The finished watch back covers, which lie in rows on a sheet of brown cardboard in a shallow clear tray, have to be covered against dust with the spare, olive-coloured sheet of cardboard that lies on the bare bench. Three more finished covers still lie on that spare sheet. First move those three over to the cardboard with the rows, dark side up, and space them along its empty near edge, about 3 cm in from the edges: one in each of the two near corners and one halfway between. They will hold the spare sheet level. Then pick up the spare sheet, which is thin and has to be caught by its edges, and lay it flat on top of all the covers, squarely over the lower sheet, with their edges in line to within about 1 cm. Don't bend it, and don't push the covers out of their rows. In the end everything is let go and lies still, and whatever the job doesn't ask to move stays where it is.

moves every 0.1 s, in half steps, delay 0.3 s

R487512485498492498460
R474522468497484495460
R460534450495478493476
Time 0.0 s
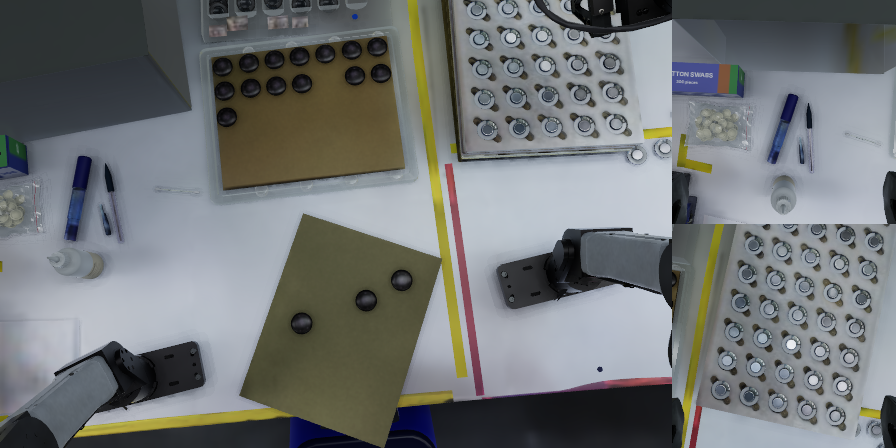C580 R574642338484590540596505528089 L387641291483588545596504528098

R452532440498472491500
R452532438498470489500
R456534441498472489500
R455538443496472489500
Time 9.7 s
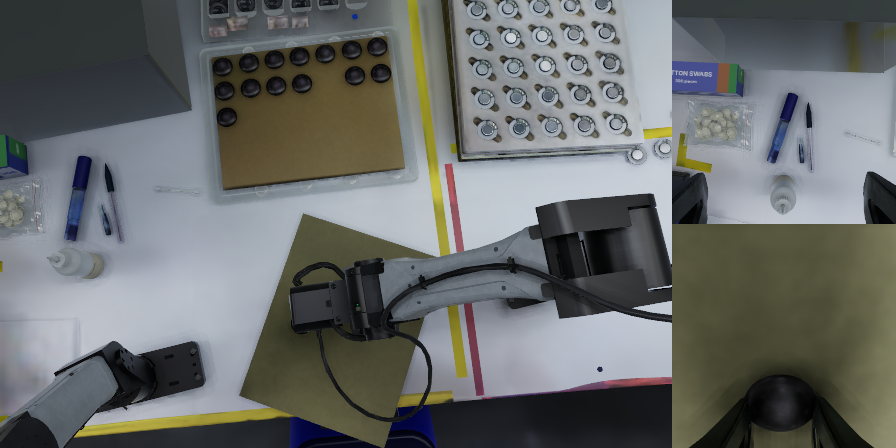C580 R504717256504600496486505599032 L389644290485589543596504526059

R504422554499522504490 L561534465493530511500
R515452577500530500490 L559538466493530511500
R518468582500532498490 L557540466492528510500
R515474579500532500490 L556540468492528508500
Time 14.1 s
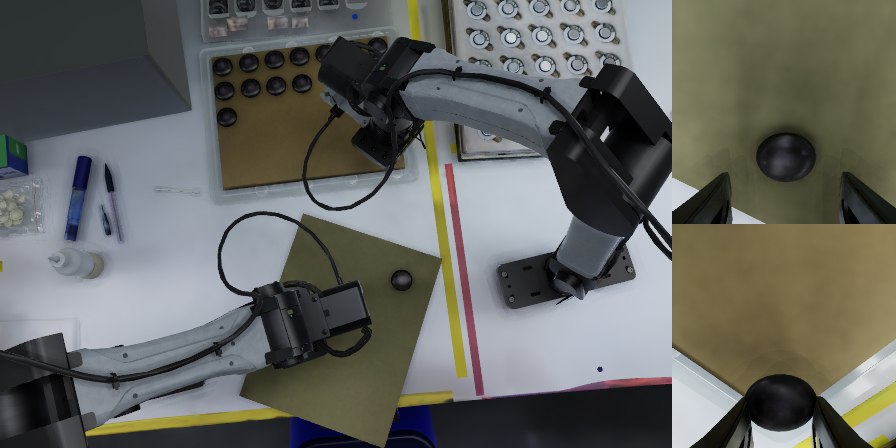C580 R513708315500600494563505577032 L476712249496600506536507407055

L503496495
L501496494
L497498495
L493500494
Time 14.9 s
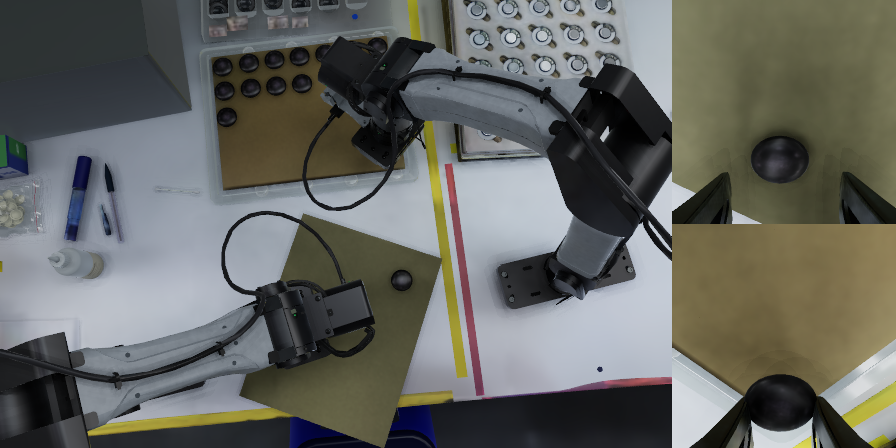C580 R513708315500600494563505577032 L477712248495600505534506406055

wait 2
R502510498 L498512502
R504516499 L494520501
R507518497 L492524500
R507524495 L488528499
R507524495 L488530499
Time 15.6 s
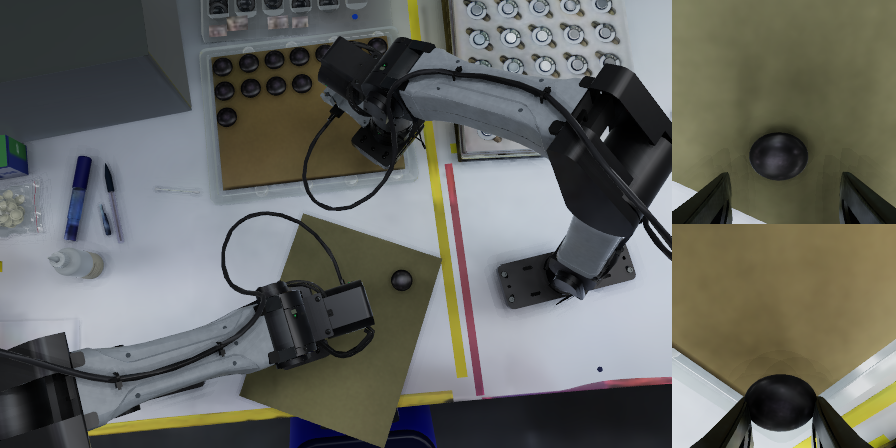C580 R513708316500600494563505577032 L477712248495600505534506406055

R505524497 L489528502
R505526497 L491528502
R505528497 L492528500
R505530495 L492528500
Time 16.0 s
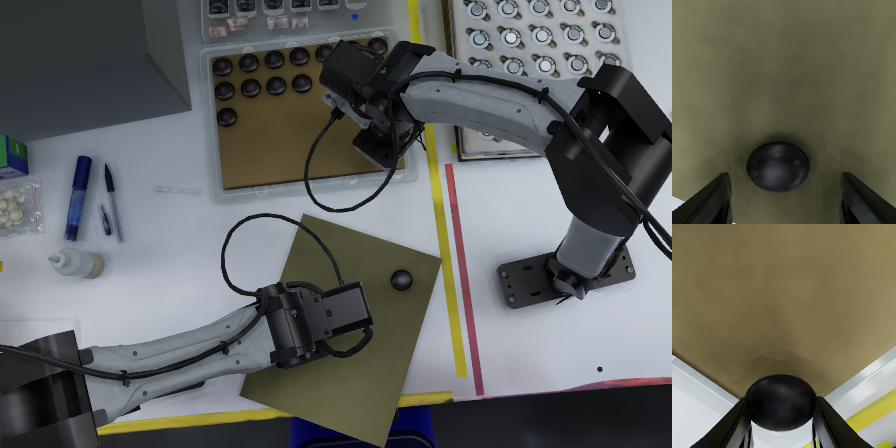C580 R513710315499600494563505577032 L476715248495600505534506406055

R505526497 L492522500
R507524495 L492516500
R507522495 L490516500
R508522494 L490516500
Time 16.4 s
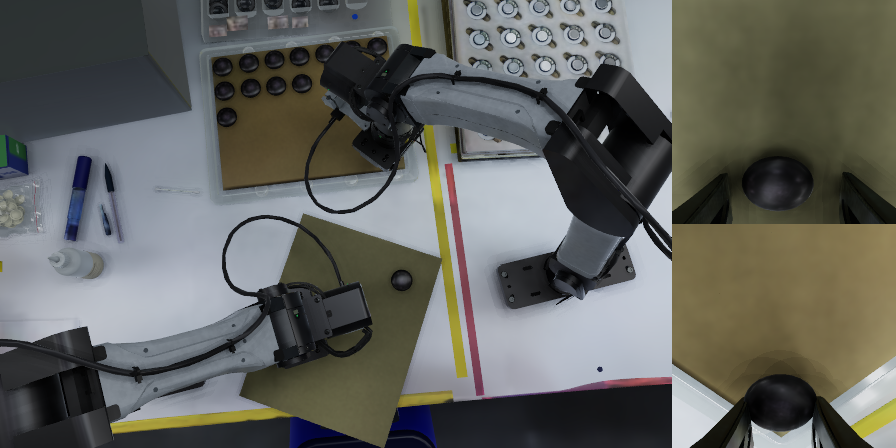C580 R513711316498600495563505577032 L476717248495600505534506406055

R508522494 L490516500
R510522494 L490516500
R507520495 L490514500
R505516497 L490514500
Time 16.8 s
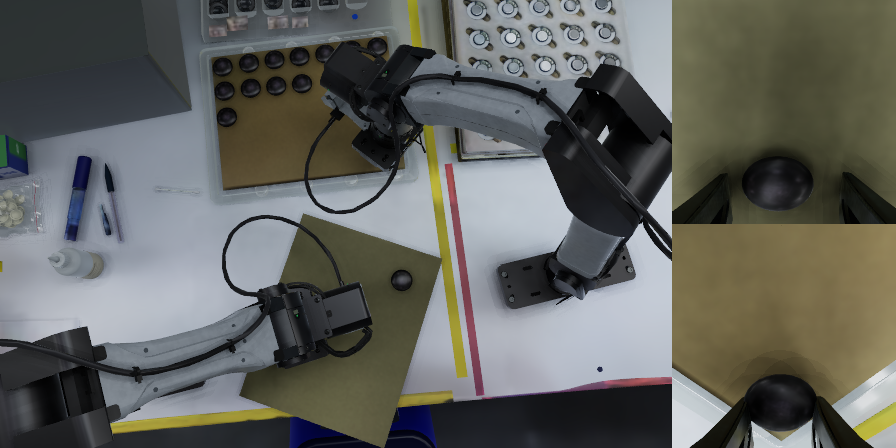C580 R513712315498600495563505577032 L476717248495600505534506406055

R502510498498500498524 L490514500500500500469
R502506498498500498524 L490514500500500500469
R502502498500500500517 L488510499500500502483
L486510499500500502492
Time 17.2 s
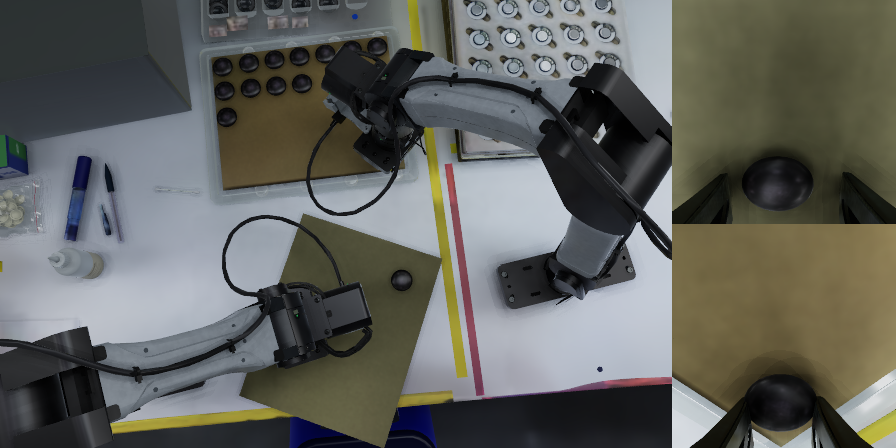C580 R513714315499600494563505577046 L477717248496600505534506406036

L484510496499500504492
L486510497500500502492
L486510497
L486510497
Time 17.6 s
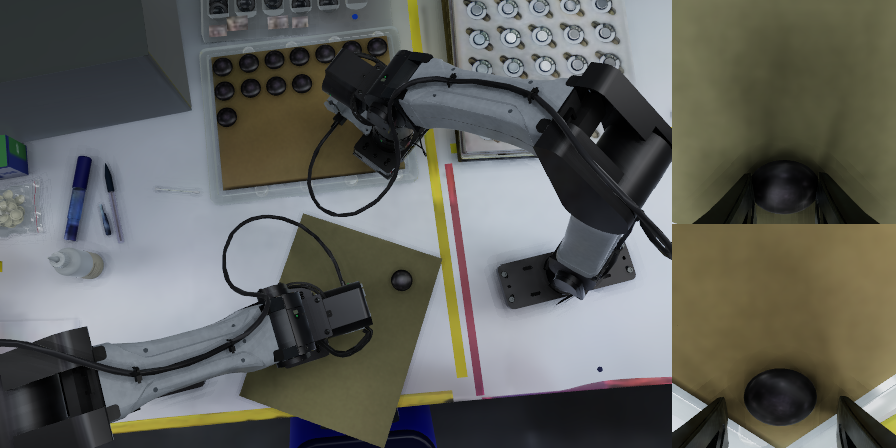C580 R514714315500600494563505577055 L477717248497600505534506406032

L486508497
L484508498
L484508498
L486510499
L486510497
L488508497
L486508497
L486508497
L486508497
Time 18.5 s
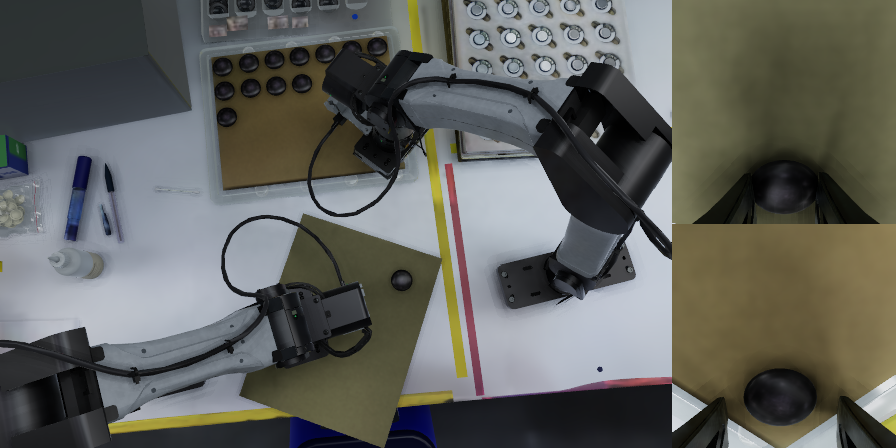C580 R514714315500600494563505577055 L477717248497600505534506406032

L488510497
L488508497
L488508499
R500474500 L486486499
R498452500 L488462497
R508430492500496500500 L483436502
R514418483500492500500 L484412509
R535438463498484498500 L477418530501492496490
R553466444497476495500 L457438546500484498490
R563492428497468495500 L436466555500478502490
R565506420495464493500 L430480556499480504490
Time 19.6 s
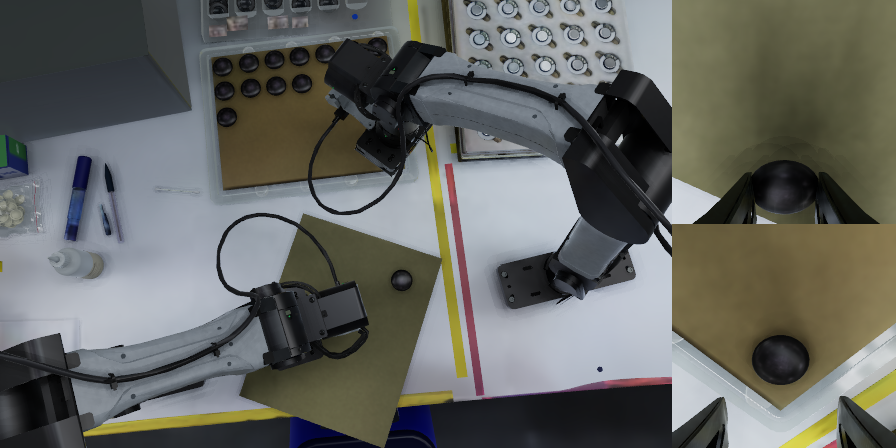C580 R515704314498600496561505579055 L475709249497600505534506406032

R547506420497462495500 L428488556500482502490
R528502420498462498500 L430492556500484502490
R508502418498462498500 L437492560502484500490
R494502419500464498500 L445490563502484498490
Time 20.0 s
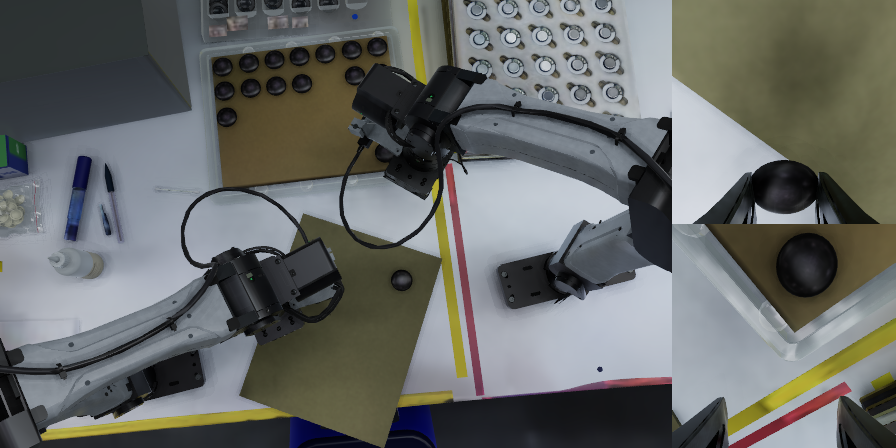C580 R525703302500600494548505587055 L465706259495600503547505412032

R477502421498466498500 L454492568502484498490
R470502424498470498500 L463492576502484498490
R468506425500474498500 L480492582502484498490
R465510427500476498500 L496492591502482498490
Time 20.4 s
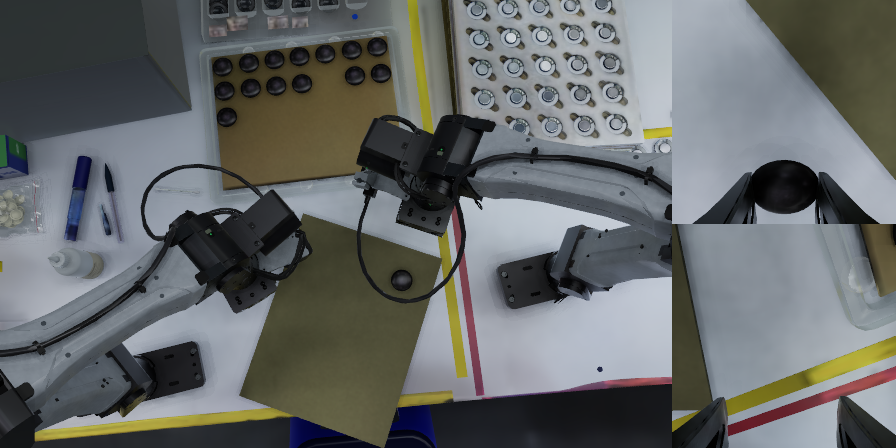C580 R523703286501600495525505597055 L454706270494600502558505419032

R470520426500476498500 L509490596505482497490
R473526426500476500500 L513490595505480497490
R482530432500478500500 L513492595505480497490
R493534441500482500500 L510494592504480499490
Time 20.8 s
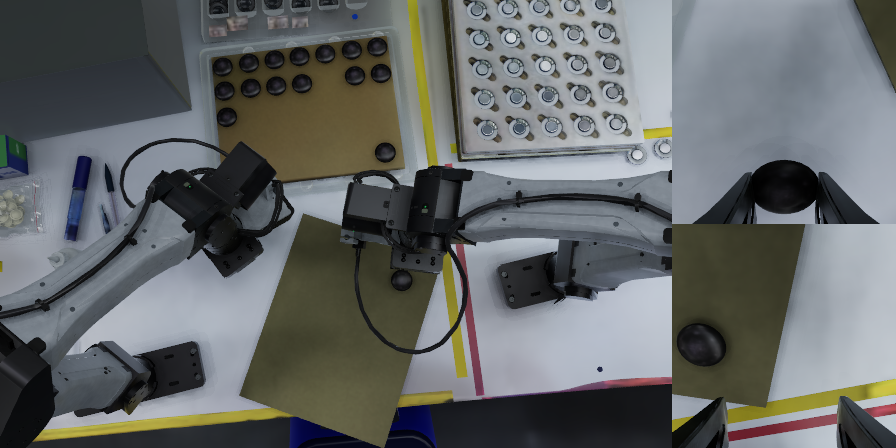C580 R519705273503600495507505600055 L452707283493600500567505426032

R500530463500490498500 L506492565504484499490
R498520481 L498494555502484498490
R495510495 L491494549502484500490
R497508497 L492494556502482500490
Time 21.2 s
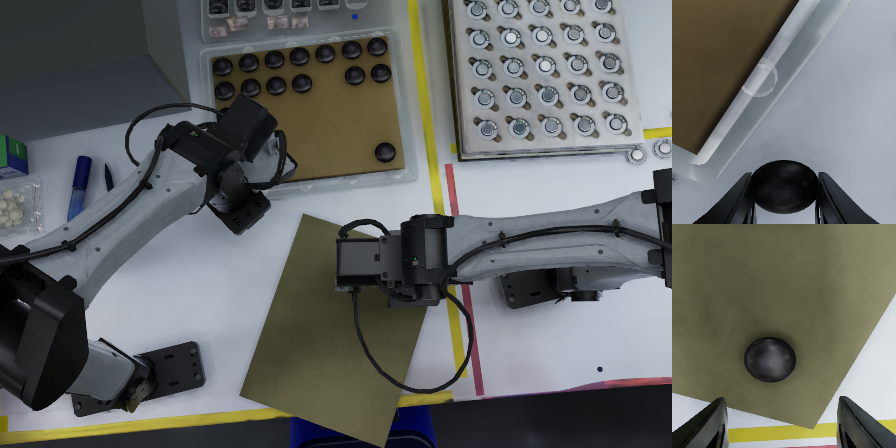C580 R518708265503600495496505600055 L454708295494600501572505430032

R498508498 L491494547502484500490
R500508498 L490494535502488500490
R500506498 L490494528500488500490
L488494528500488500490
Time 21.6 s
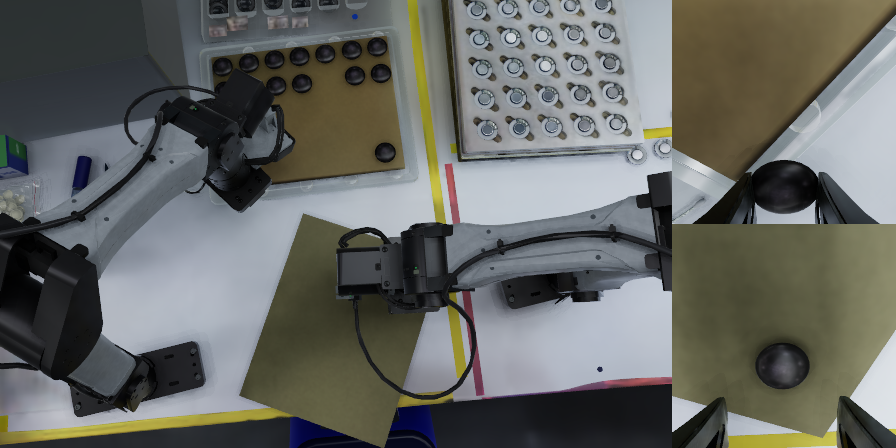C580 R517709264502600495496505600055 L453709301494600501576505435032

L490494528500490500490
L490494526502490500490
L490492524502490500490
L493494523502490500490
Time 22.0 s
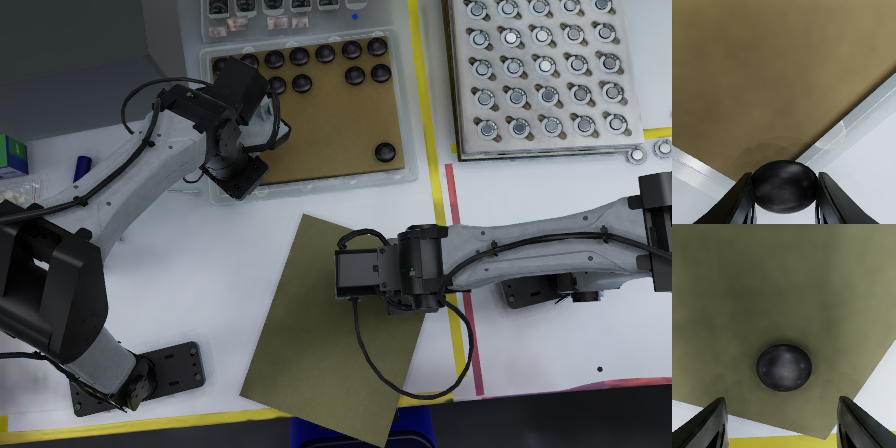C580 R517710264504600495497505600055 L452709304494600501578505437032

L494492519502492500490
L495492515500492500490
L495490513500494500490
L495490511502494500490
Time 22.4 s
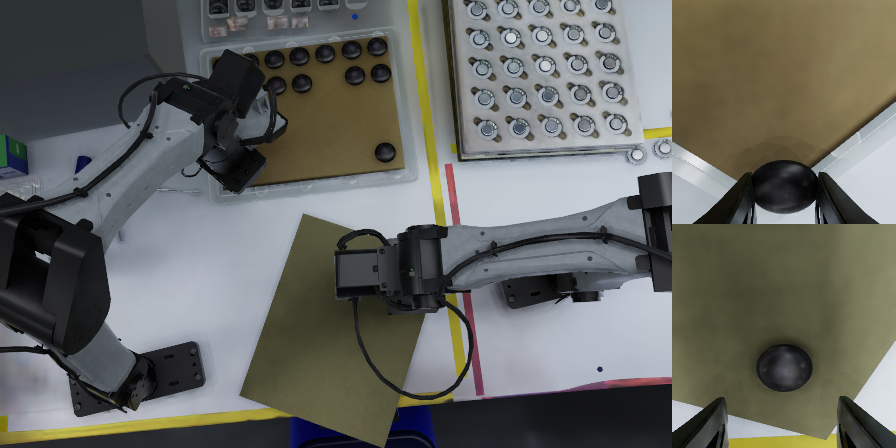C580 R517710264504600495497505600055 L451710306494600501579505439032

L496492509502494500490
L496492509
L496492509
L496494507
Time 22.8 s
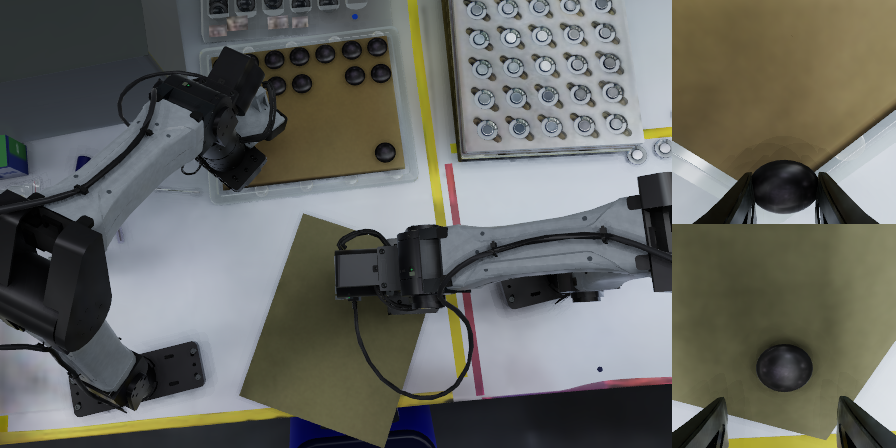C580 R517710264504600495497505600055 L451710307494600501579505439032

L497498503
hold
hold
hold
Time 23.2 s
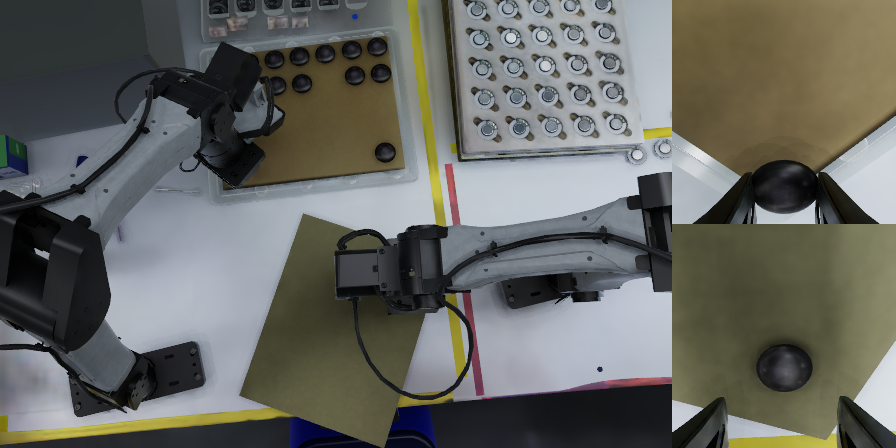C580 R517710264504600495497505600055 L451708308494600501580505441032

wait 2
R502514500 L498508502
R504524501 L495516505
R506526501 L495516505
R510530502 L495520505
R510528502 L498518502
R510528502 L498520500
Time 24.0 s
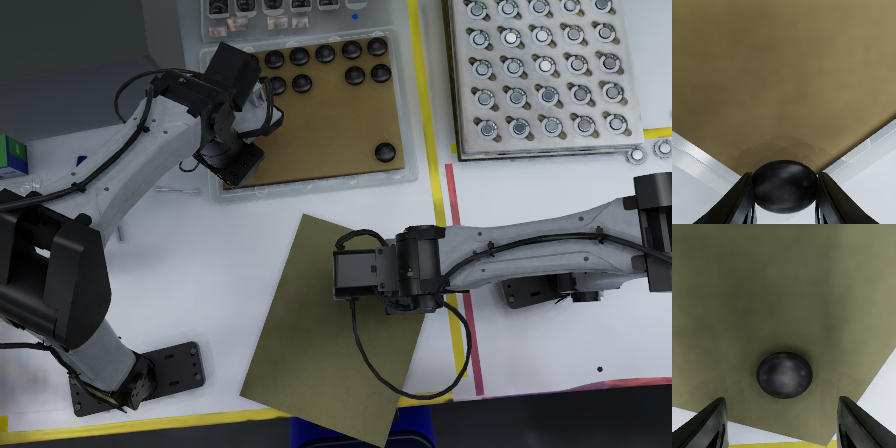C580 R517711264503600495497505600055 L450710308494600501581505442032

R510524502 L497518495
R510524502 L495522493
R508524502 L496524491
R510526502 L496526491
